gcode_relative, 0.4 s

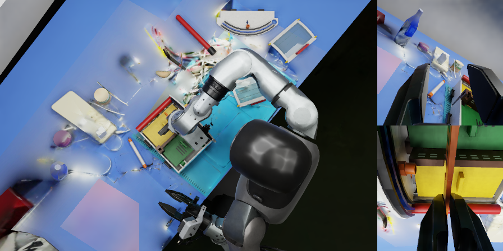R 278 0 100, 24 -5 -97, 21 98 0, 4. L 179 191 138, 100 5 6, 1 -87 49, 37. Camera 130 154 1206, 10 -15 -98, -84 -55 0

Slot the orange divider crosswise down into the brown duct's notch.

T1 G91 G1 X-1.7 Y0.9 Z-0.1 A0.0 B0.2 C0.3 S0.0
T2 G91 G1 X0.0 Y0.3 Z0.0 A0.0 B0.0 C0.0 S37.7
